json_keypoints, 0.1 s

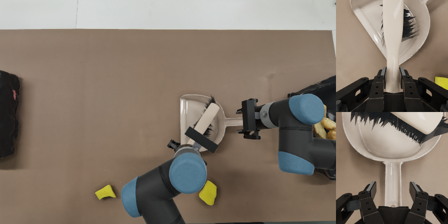R 529 -283 90, 0 23 -97, 100 -1 -1, 59. L 428 -77 142, 13 -10 -99, -57 -82 0, 21. Camera 449 2 874, 15 -2 -99, -2 -100 2
{"right": {"points": [529.4, -310.8, 206.5, 489.4, -282.6, 89.9, 568.7, -283.6, 89.5]}, "left": {"points": [412.3, -65.1, 260.4, 416.5, -93.9, 142.2, 440.3, -60.0, 142.0]}}

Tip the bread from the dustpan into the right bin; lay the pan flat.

{"right": {"points": [522.6, -311.8, 264.0, 483.6, -284.4, 146.9, 563.1, -285.4, 147.2]}, "left": {"points": [411.5, -64.6, 214.2, 421.6, -84.5, 95.8, 433.3, -67.8, 95.8]}}
